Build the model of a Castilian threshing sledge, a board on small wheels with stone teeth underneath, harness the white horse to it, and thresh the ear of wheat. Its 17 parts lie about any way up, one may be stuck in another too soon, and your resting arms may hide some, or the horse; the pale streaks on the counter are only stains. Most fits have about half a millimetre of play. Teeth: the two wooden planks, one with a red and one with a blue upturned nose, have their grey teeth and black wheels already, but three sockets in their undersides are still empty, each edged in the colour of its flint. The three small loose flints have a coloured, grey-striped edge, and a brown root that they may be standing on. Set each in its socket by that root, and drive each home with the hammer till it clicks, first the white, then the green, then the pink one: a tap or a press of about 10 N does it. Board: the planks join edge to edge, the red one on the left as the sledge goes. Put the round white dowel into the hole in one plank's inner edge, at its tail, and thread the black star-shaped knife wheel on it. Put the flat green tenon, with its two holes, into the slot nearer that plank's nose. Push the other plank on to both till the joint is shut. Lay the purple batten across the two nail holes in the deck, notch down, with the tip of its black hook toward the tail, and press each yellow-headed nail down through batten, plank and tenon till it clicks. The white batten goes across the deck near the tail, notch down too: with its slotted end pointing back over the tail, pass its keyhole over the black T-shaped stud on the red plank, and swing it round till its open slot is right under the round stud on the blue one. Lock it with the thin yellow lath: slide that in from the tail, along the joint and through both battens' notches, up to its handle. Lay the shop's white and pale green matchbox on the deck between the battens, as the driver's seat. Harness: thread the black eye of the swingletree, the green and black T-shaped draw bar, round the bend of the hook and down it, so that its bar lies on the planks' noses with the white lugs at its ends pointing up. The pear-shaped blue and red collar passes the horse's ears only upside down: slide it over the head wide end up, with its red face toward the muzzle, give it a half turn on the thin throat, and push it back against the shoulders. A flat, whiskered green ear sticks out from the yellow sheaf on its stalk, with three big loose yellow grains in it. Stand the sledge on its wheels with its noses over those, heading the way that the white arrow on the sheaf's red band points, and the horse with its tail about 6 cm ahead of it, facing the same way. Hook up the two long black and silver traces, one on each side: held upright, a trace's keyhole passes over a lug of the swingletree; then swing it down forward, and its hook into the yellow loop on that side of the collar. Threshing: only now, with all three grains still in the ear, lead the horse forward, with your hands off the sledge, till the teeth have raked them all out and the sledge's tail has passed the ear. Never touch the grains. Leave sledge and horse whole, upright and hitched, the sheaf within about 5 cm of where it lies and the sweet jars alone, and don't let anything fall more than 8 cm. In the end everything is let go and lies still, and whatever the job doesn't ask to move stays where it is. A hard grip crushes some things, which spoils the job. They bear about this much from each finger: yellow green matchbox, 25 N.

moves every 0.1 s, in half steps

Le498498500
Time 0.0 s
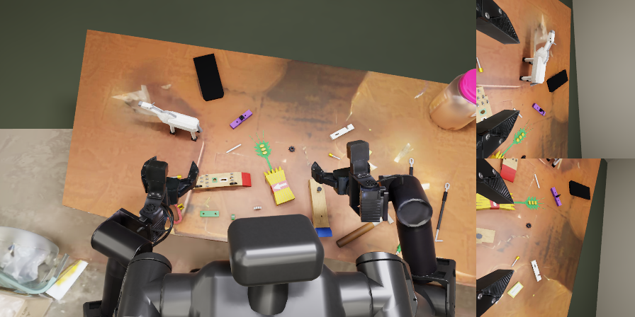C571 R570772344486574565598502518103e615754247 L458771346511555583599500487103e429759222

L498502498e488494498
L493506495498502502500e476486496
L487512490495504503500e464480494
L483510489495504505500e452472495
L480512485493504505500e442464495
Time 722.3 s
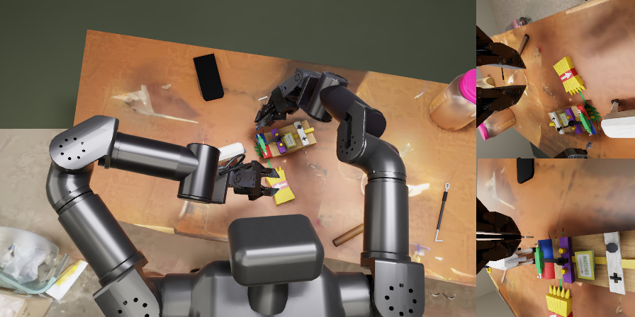C571 R520798384447583483525496403008e576701323 L531774327559579516507476597028e421682313

R494504499503496496493e504508499
R496506501505496497493e508508499
R488502500
R494506497502498498493
R498508498503496496493
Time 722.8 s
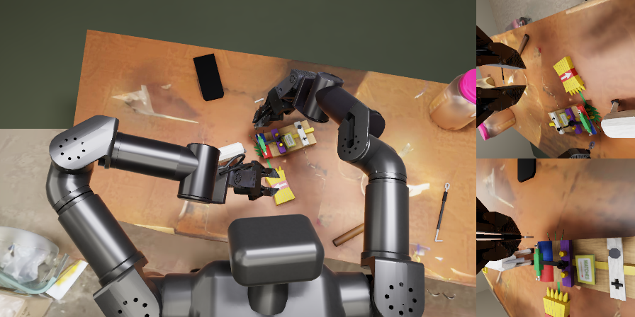C571 R518799384450585484528498404008e575702323 L531774327559579516507476597028e421682313

R496506497503496496493
R496504501503496496493
R496504499503496496493
R496506501503496496493
R498506500e506510499
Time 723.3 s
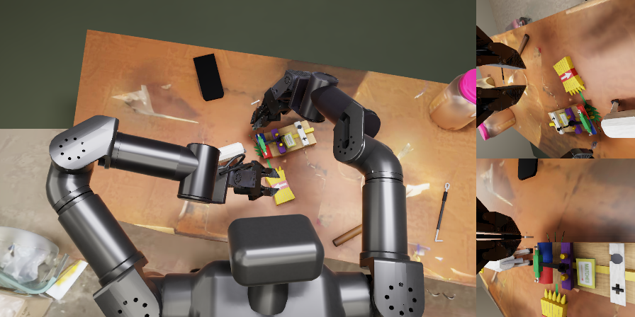C571 R517800384453587484531499405008e573702323 L531774327559579516507476597028e421682313

R498504500e510508500
R494500499
R502502498
R504502499
R504502499
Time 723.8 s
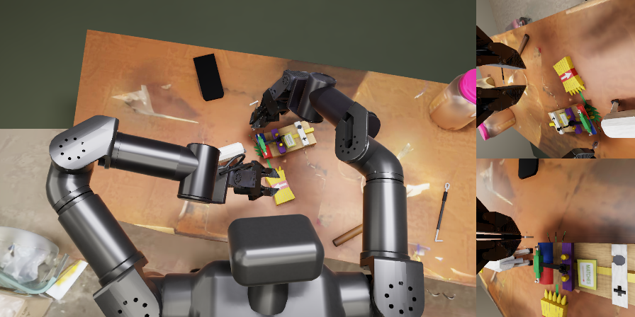C571 R516800384454587484532499405008e574703323 L531774327559579516507476597028e421682313

R504502501
R506502503
R506502503
hold
hold
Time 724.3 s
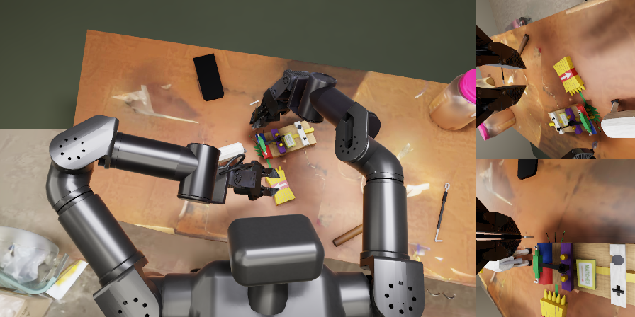C571 R516800384454587484532499405008e574704323 L531774327559579516507476597028e421682313

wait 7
L490500511498484498500
L483500520497470495500
L480502523497466495500
L482504524497466495500
L486506524495466495500
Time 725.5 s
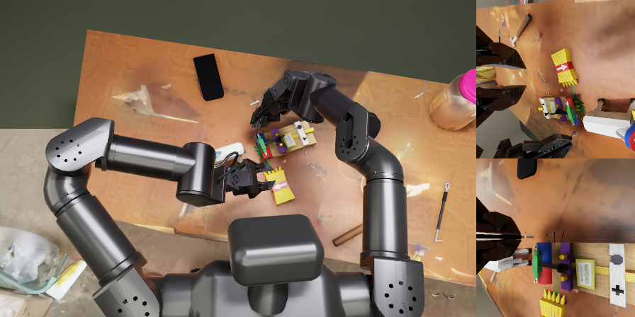C571 R516800384454587484532499405008e574704323 L527774333555578530481477595028e419684312

L488510526495466495500
L489512529495464495500
L492514527495464495500
L494516525495466495500
L496518524495466495500
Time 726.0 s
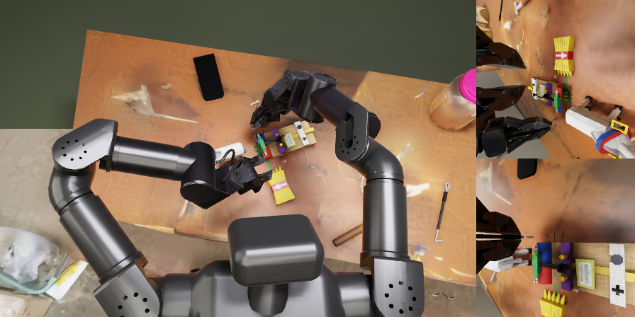C571 R516800384454587484532499405008e574704323 L524776340548577543453482586028e419689313

L496520524497466495500
L499520522495466495500
L499522520495466495500
L501522522495466495500
L503526519495466495500
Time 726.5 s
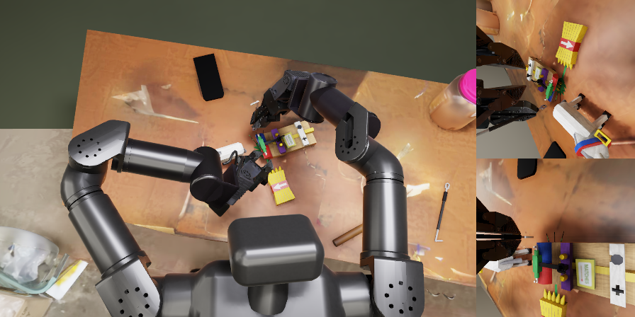C571 R516800384454587484532499405008e574704323 L523780348534576555425487564028e424696315

L503524521495466495500
L503526517492466497500
L505524519494466497500
L507526517497466495500
L506528515495466495500
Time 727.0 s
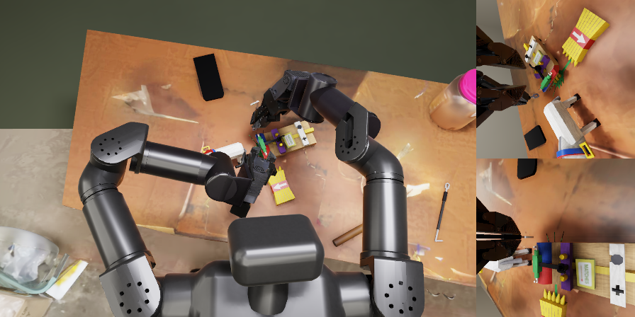C571 R516800384454587484532499405008e574704323 L523785355517577561408491537028e432705318

L506530513495466495500
L508528515495466495500
L510530514495466495500
L510528516495464495500
L510532512495466495500
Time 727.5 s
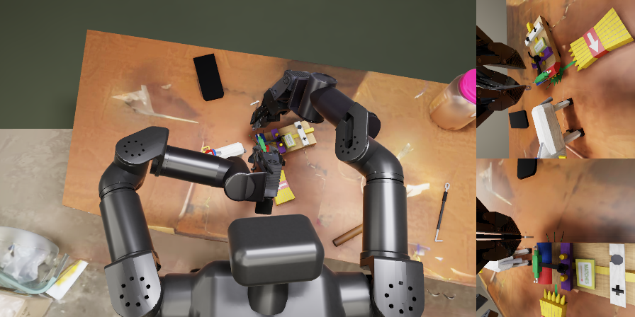C571 R516800384454587484532499405008e574704323 L524791360501579562400496506028e441713319

L510530512495466495500
L509530507495468495500
L509524507497474495500
L506522503496480497500
L504514501498488500500
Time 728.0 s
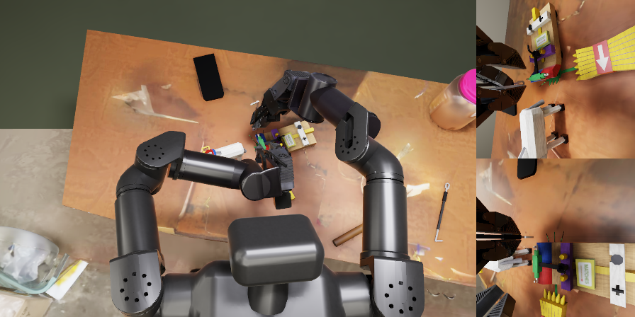C571 R516800384454587484532499405008e574704323 L525796363489580558402499482028e451720318

L504514501498488500500
L504514503496486497500
L506516503496484497500
L503516505498482498500
L504514501498488498500
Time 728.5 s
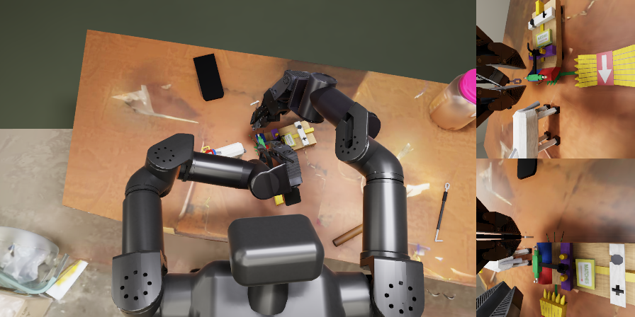C571 R516800384454587484532499405008e574704323 L526798365483581556405501470028e456722318

L502508498
L500504498
L498504498
L498504498
L498504498
L498504498
L498504498
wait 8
L500522502
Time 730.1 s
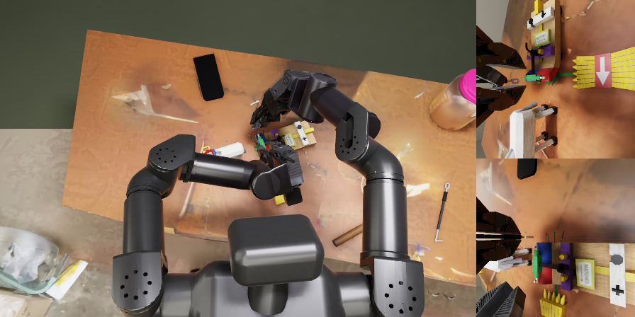C571 R516800384454587484532499405008e574704323 L526800365483582555405501469028e457723317

L497544504
L496534499
L498528498
L502530502
L500534500500498502500
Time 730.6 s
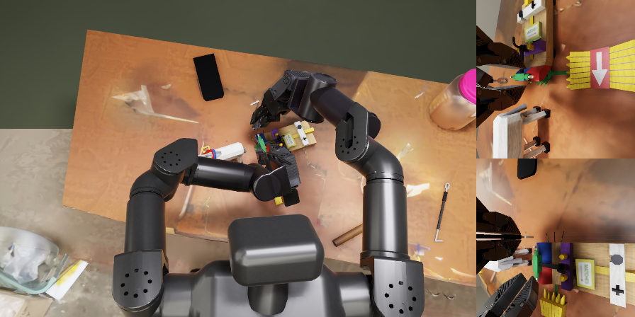C571 R516800384454587484532499405008e574704323 L525808366482582555405501468028e458726316

L500522498
L502516500e502520490
L502514502e498520490
L498512500
L498510502
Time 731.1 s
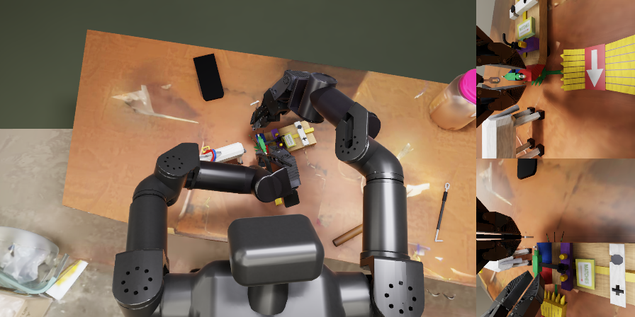C571 R516800384454587484532499405008e574704323 L526812366481582554405500467028e459730314

L499510506
L499510504
L502504502500502500471
L502502498500502500471
L500500498500500500479
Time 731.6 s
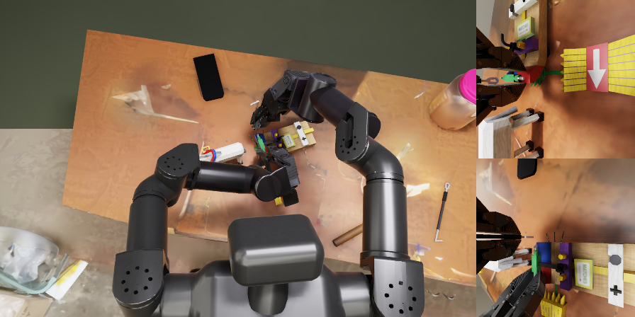C571 R516800384454587484532499405008e574704323 L525814367482582555405501468020e459730314

L500500498500500500480
L500502498500500500480
L500502498500500500480
L502502498
L506502501
L508500501
L506502501e501514492
L504502499e499514492
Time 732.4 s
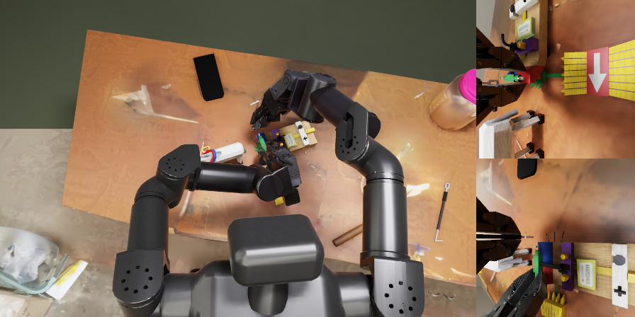C571 R516800384454587484532499405008e574704323 L527813367482581555405501467020e460731313

L503502496
hold
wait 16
L500502500500502500514
L500502500500502500508
L500500500498500500506
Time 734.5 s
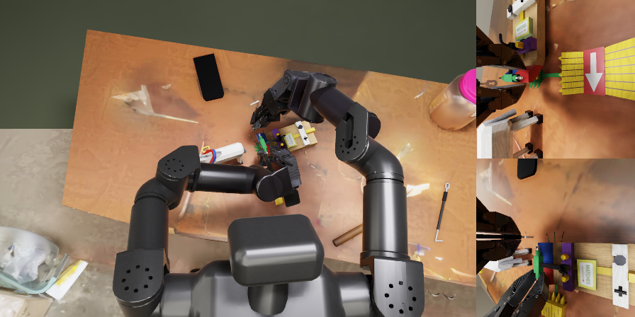C571 R516800384454587484532499405008e574704323 L527814366482582554405500468027e460732313

L499498504
L499496506
L499496508
L499496508
L496494510
L494492513
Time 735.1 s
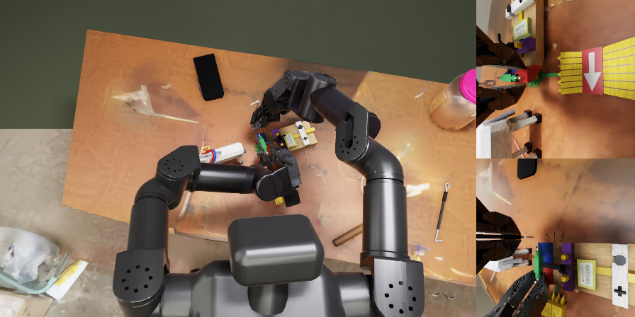C571 R516800384454587484532499405008e574704323 L527814366482582554405500468027e460732313

L491490517
L491488519502500500500
L496488516502500500472
L498490512502500498472
L498492510502500498479
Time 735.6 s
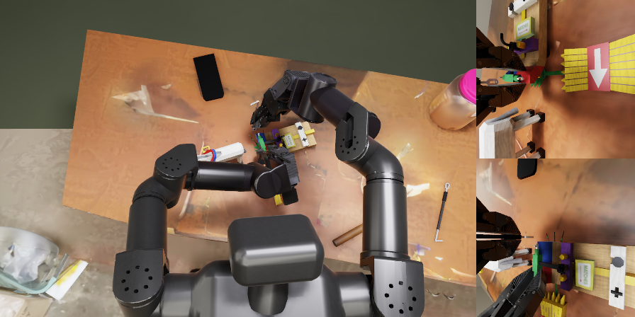C571 R516800384454587484532499405008e574704323 L526814367482583554405500469021e459731313

L498492510502500498479
L500492510502498500479
L502492510
L504492511
L502492510e501506496
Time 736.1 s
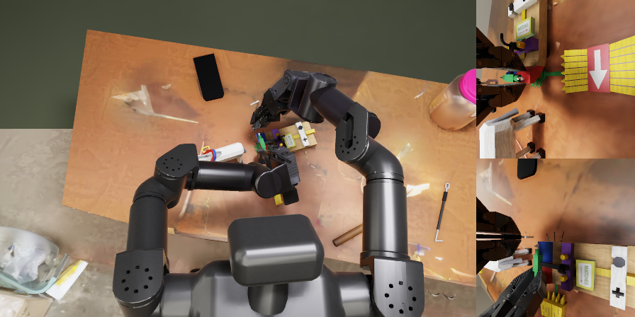C571 R516800384454587484532499405008e574704323 L526813367482582554405499469021e459732313

L500492510e499506496
L501496508
L499496508
L499496508
L499496508
L499496508
L499496508
L499496508
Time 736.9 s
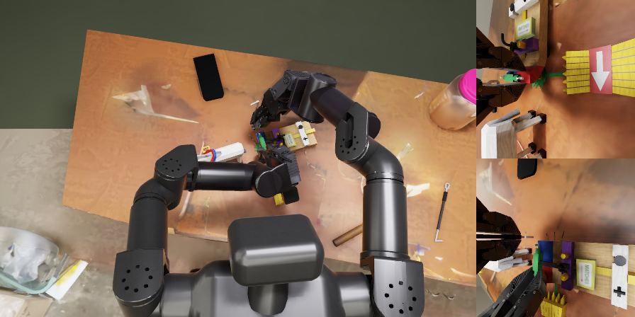C571 R516800384454587484532499405008e574704323 L526813368482582554405500469021e459732313

L499496506
L499496504
L499496504
L502496502
L502496502
L501496504
L499496504
L499496504
L502496502
L502496502
L502496502
L499496504
L499496504
L502498502
L502498502
L500498502
L500498502
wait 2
L502498500
L504498499502500498490
L505500497
L505502495
L507504493500500500490
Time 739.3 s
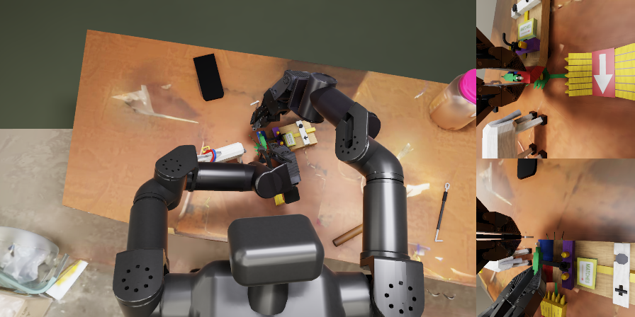C571 R516800384454587484532499405008e574704323 L527812369482582555405501468020e459733313

L507504491
L507504493500500500522
L503504494500500500522e499510494
L503502496500500500519e499510494
L501504494498500500509
